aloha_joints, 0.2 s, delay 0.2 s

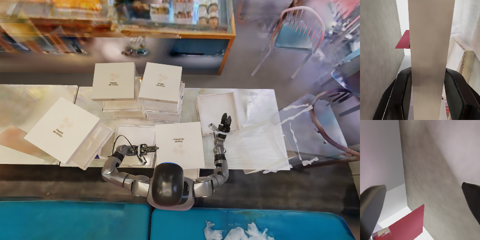R joints -29 -42 15 24 -37 11 -49, 382 -301 241, 80 -16 58, -59 1 81, 81. L joints -33 76 -47 6 66 -54 60, 200 96 172, 7 -100 7, 5 -6 -100, 30. Camera 16 -30 1150, 35 0 -94, 2 -100 1
[-0.580, 1.319, -0.827, 0.100, 1.152, -0.938, 1.054, 0.37, -0.510, -0.728, 0.257, 0.412, -0.653, 0.201, -0.853, 0.99]

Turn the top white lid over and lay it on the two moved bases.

[-0.517, 1.305, -0.797, 0.107, 1.248, -0.963, 1.050, 0.00, -0.506, -0.729, 0.266, 0.416, -0.655, 0.190, -0.850, 1.00]
